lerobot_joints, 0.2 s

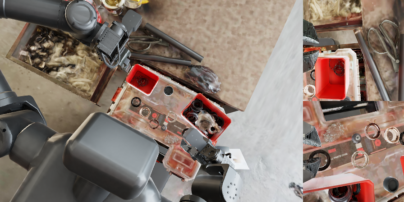R joints 32 -47 11 -149 25 54 61, 212 -182 29, 12 40 -91, 96 -26 0, 23. L joints 69 122 61 -127 169 24 71, 314 171 161, 0 0 -100, -4 -100 0, 15. Camera 148 -50 1061, 12 7 -99, 50 -87 0
{"right_j1.pos": 31.8, "right_j2.pos": -46.8, "right_j3.pos": 10.7, "right_j4.pos": -148.6, "right_j5.pos": 24.8, "right_j6.pos": 54.4, "right_j7.pos": 61.3, "right_grip.pos": 24, "left_j1.pos": 69.4, "left_j2.pos": 121.6, "left_j3.pos": 60.6, "left_j4.pos": -127.0, "left_j5.pos": 169.0, "left_j6.pos": 23.6, "left_j7.pos": 71.2, "left_grip.pos": 16}

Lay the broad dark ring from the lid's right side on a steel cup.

{"right_j1.pos": 31.7, "right_j2.pos": -46.5, "right_j3.pos": 11.1, "right_j4.pos": -148.0, "right_j5.pos": 24.8, "right_j6.pos": 54.0, "right_j7.pos": 60.9, "right_grip.pos": 24, "left_j1.pos": 69.4, "left_j2.pos": 121.6, "left_j3.pos": 60.6, "left_j4.pos": -127.0, "left_j5.pos": 169.0, "left_j6.pos": 23.6, "left_j7.pos": 71.2, "left_grip.pos": 17}
